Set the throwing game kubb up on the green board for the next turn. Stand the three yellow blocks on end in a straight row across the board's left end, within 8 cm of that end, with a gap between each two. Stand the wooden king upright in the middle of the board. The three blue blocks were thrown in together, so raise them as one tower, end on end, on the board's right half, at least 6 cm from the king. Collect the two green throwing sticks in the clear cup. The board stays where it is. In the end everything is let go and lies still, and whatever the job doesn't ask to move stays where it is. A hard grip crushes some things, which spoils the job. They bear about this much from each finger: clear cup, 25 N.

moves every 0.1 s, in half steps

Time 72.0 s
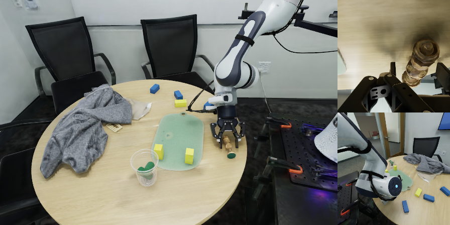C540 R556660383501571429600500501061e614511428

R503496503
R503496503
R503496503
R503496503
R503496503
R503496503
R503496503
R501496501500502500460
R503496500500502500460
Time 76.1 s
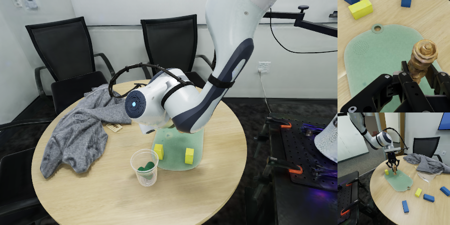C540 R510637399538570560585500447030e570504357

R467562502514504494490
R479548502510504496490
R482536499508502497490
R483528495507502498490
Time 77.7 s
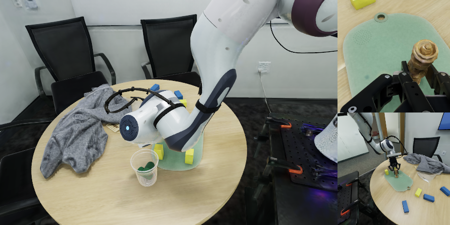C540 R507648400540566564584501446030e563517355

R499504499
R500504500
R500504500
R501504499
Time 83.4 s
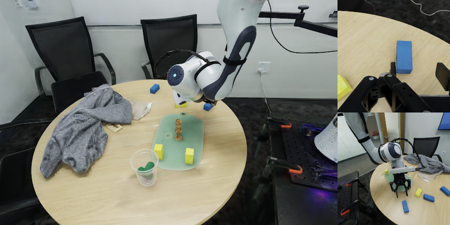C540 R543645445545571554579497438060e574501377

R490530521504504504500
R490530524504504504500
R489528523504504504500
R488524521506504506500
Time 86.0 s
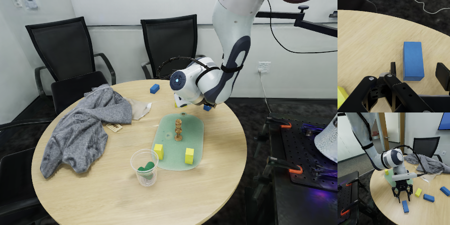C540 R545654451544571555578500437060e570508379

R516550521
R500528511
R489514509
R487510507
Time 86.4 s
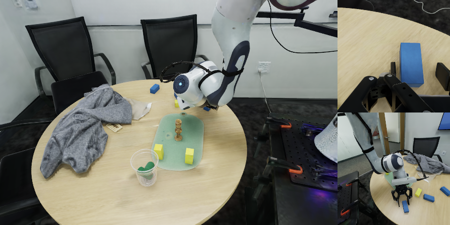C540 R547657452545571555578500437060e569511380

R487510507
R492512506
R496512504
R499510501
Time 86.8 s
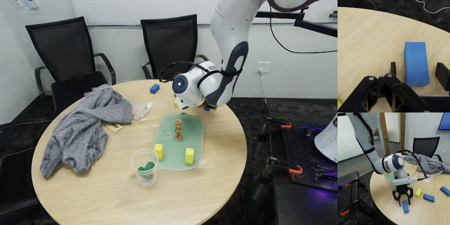C540 R546658453544571555578500437060e568512381

R500506500
hold
hold
hold
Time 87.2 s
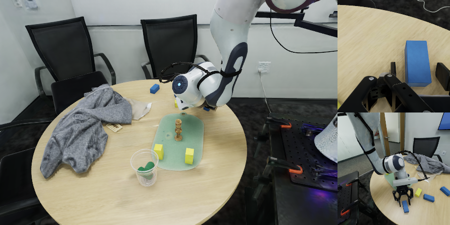C540 R546659453544571555578500437060e568512382

hold
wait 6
R501498499501500499460
R501498499501500499460
R501498499500500500460
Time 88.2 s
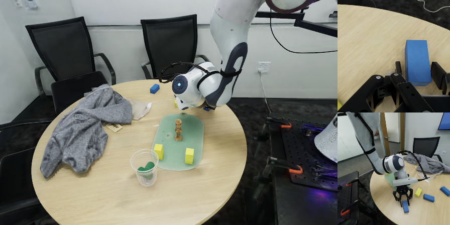C540 R546659453544571555578500437047e568512382

R501498499500502500460
R501498499500502500463
R501498499500502500471
R500460497497500503471
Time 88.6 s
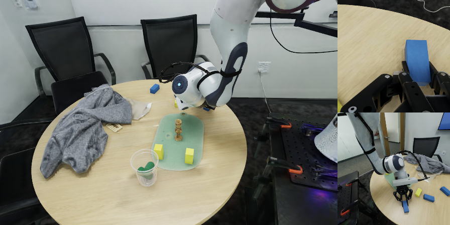C540 R546659453544571555578500437030e568512382

R499424496493498504471
R486404483483494512490
R480398472472490517490
R477418461464486523490
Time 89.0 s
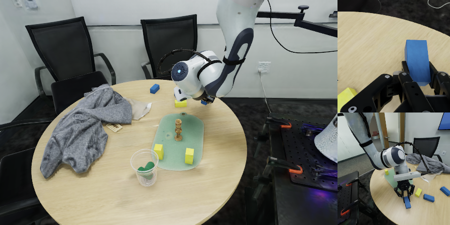C540 R541648452538576552579502439030e575503382

R475440454457484527490
R478462454452482529490
R478476454451482528490
R477482455451480528490
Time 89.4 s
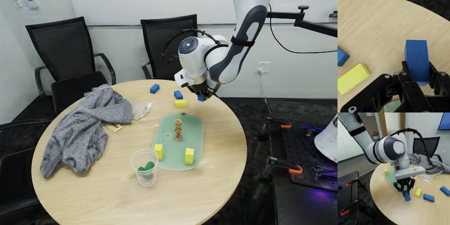C540 R537642448525588539583501444030e584494386

R473484457451480528490
R468486458451480528490
R467486459451480528490
R467488462452480526490
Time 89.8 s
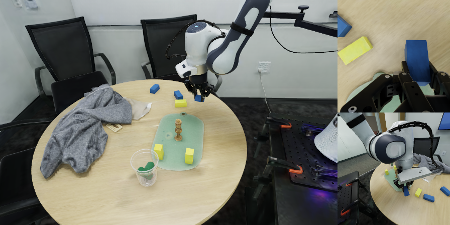C540 R531640442509598515587499451030e594490394

R467490465454480528490
R466494467454480528490
R463496467454480525490
R463502467452480523490
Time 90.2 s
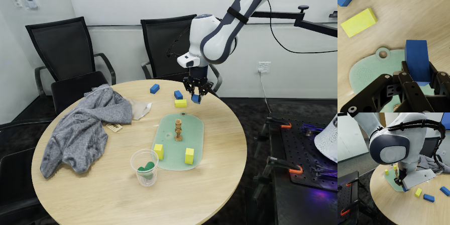C540 R527637437497600493591500459030e601490402

R458508465451480522490
R451512467448480522490
R447514468447480521490
R442516468445480522490
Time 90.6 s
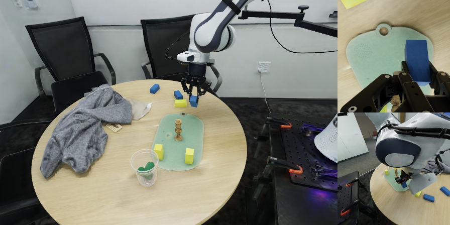C540 R523636431491595470594498467030e606495411

R437516467445482522490
R436518466444482521490
R434520464442484522490
R434526464442484519490
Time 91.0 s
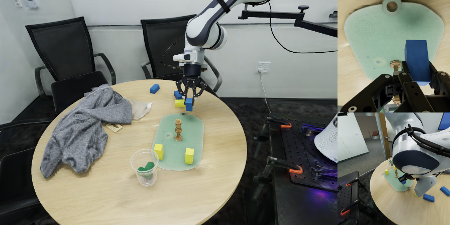C540 R518636426489584447597497476030e607505420

R434532467442484519490
R447546477456490516490
R457556486472494515490
R469556492482498513490
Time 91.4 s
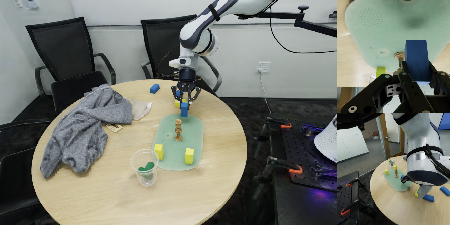C540 R513640424489574433598497481030e605517427

R477548492487498510490
R482538493490498507490
R486534495494498506490
R487532496496496504490
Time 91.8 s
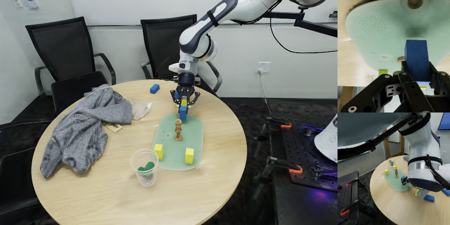C540 R512645423487571431598499480030e605522430

R489534495496496504490
R489538495496496504490
R491536494497496503490
R493534496497496503490
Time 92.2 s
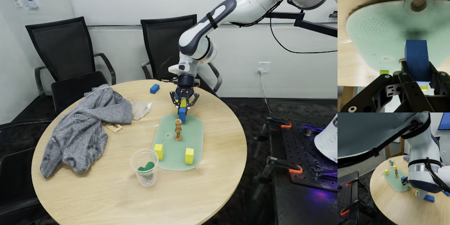C540 R511647423486570430598499480030e604525430

R494530497499494504490
R496526499499494504490
R497524497500494503490
R499524499
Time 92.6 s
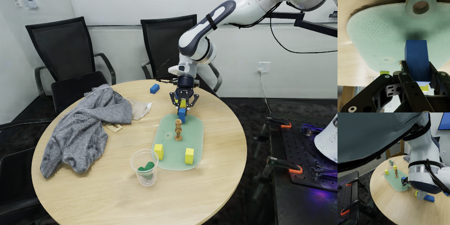C540 R511648423486570430598500480030e604526430

R497522497
R497514497
R499506499
hold
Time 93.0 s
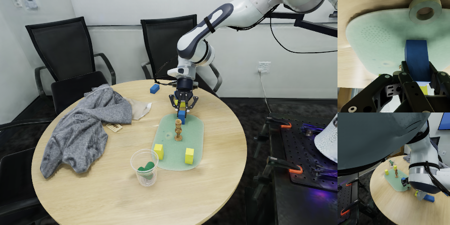C540 R510650423487570430598500483030e602527430

hold
hold
hold
hold
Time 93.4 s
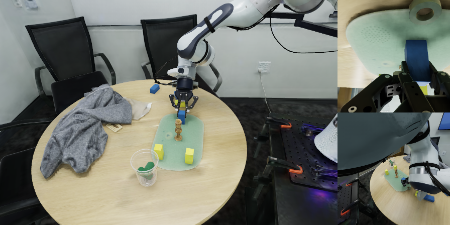C540 R510650423487570430598500482030e602527430

R501500499500502500531
R501500499500502500531
R501500499500500500531
R501500499500500500530
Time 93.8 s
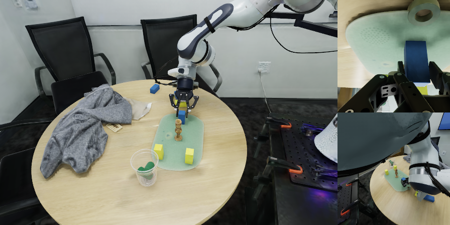C540 R511651423487570429598500482040e602528430

R500498497500500500520
R499498496500500500510
R499496496
R499496496
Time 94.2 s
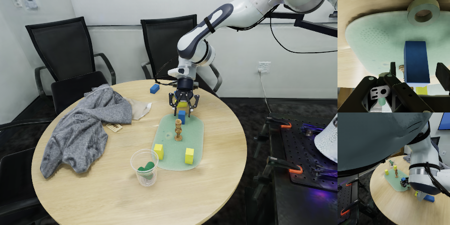C540 R510651423487570429598500482061e602527430

R499496499
R499498499
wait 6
R502450510
R505404521
R501390537507502498500
R501394548514504497500
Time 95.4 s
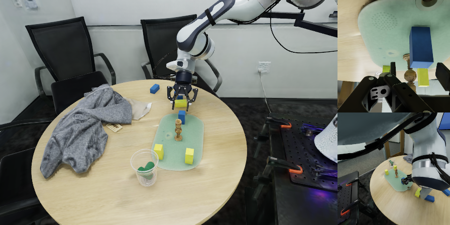C540 R508641426485571431598503482061e603523429

R491426561530506493500
R483456567539508491500
R487482551534508491500
R482500555541508490500
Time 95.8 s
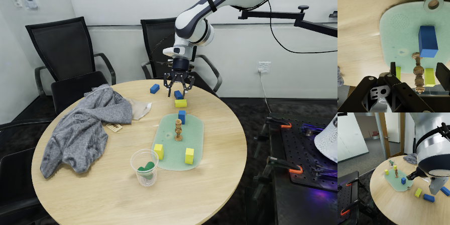C540 R504632435483579441598505479061e603515425

R480510567548508488500
R476512580556508488500
R471508584559508488500
R469502584562510488500
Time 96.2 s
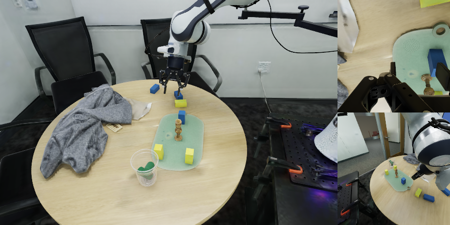C540 R498634444485592463597507477061e598512420

R467502585562510488500
R467502585561510489500
R467504585561508489500
R464504588561508492500
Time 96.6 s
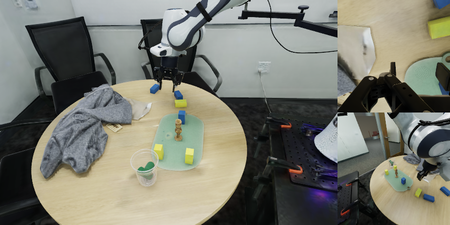C540 R493635455488599491597509477061e591510413

R460506590561508492500
R457506590561508492500
R453508588561508492500
R448514588559506494500
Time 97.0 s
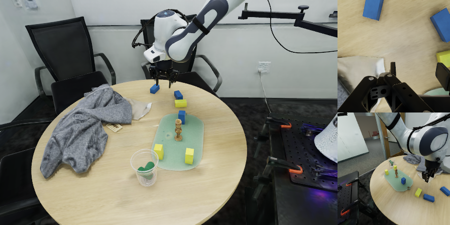C540 R489635466493598520597511478061e582511406

R443522590559506494500
R440532593561504495500
R438538593561504495500
R447534571545502497500
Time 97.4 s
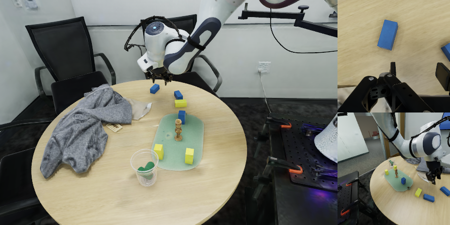C540 R484637477499589545597512479061e573519399

R447538563541500498500
R453536560537500499500
R458532560535500498500
R461532554533500498500
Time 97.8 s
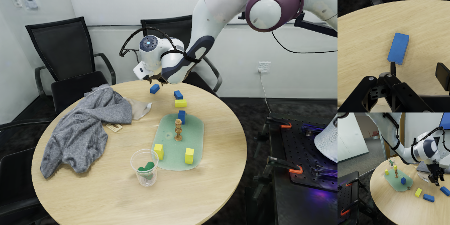C540 R480641482500583556597513481061e567528396

R467530543530500498500
R474528533527502498500
R478526526523502500500
R481524523520502500500
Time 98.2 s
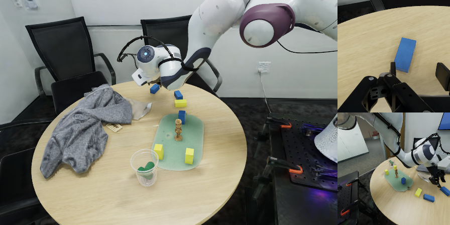C540 R477646486501576564598513483061e564536394

R483520523520502500500
R486520523518502498500
R486518520518502498500
R487514516514502500500
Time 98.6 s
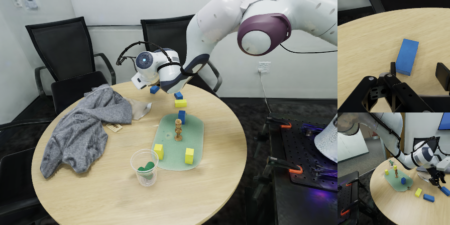C540 R477648487502573568598513483061e563541394

R487508513513502501500
R490504513510502501500
R490502513510502501500
R493502513510502501500
